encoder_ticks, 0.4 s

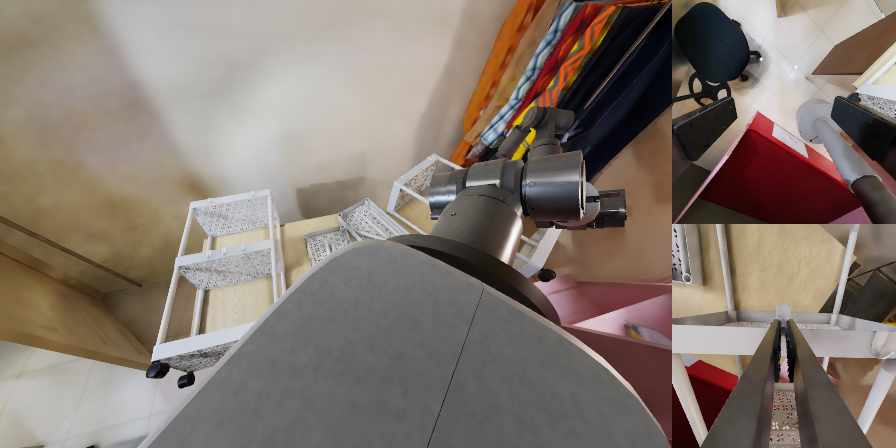R joints 55 -41 -2 -73 46 112 -59, 3 -938 221, 8 -1 -100, -13 -99 0, 4. L joints -126 -85 108 -112 -23 140 -31, 489 419 280, 5 -1 -100, 1 -100 1, 94. Torso joints 400. Base. Head -53 52. Camera 36 -49 843, 39 -51 -77, -80 -60 0
2668,1579,2027,1212,2569,3324,1374,4,615,1084,3274,778,1785,3642,1695,94,400,0,0,2048,1441,2635

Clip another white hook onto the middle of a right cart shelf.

2664,1574,2032,1209,2569,3324,1370,0,615,1084,3274,778,1785,3642,1695,94,400,0,0,2048,1442,2635
